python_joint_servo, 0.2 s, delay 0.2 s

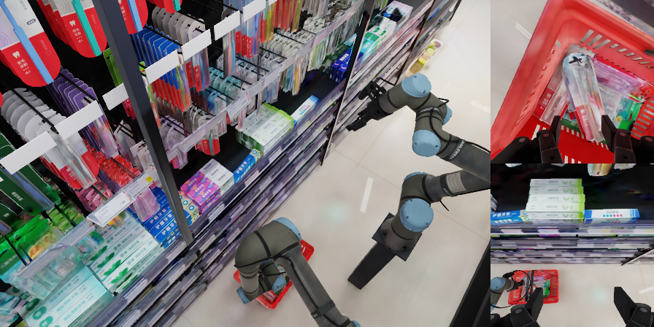R joints -72 -54 -111 -77 83 15, 379 -405 1079, 49 1 -87, 1 -100 -1, 88. L joints -109 -173 -102 4 87 -49, 410 59 215, -1 -4 -100, 51 -86 3, 54. Camera 112 540 2054, 38 -43 -82, -75 -66 0
right.servo_j([-1.263, -0.951, -1.936, -1.347, 1.455, 0.258])
right.gripper.move(0.088)
left.servo_j([-1.898, -3.020, -1.787, 0.073, 1.523, -0.861])
left.gripper.move(0.054)

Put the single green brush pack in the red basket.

left.servo_j([-1.898, -2.682, -2.041, -0.011, 1.564, -0.610])
